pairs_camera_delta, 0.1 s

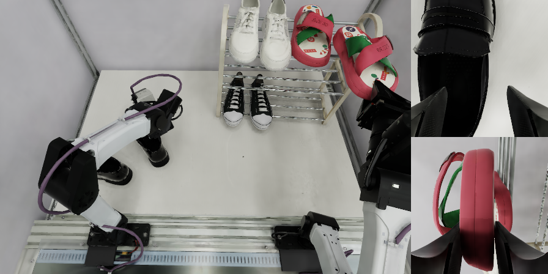R 402 -107 560, 47 -73 50, -3 55 83, 28. L -187 -25 872, -38 -9 92, 82 -48 30, 56. Camera 861, -1 -51 -86

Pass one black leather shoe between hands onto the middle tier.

R: position x=+11 y=-32 z=+1 rotation rx=+4.1 ry=+1.7 rz=+3.1 grip=-28 | L: position x=+2 y=+0 z=+16 rotation rx=-4.7 ry=+2.9 rz=-0.5 grip=-8
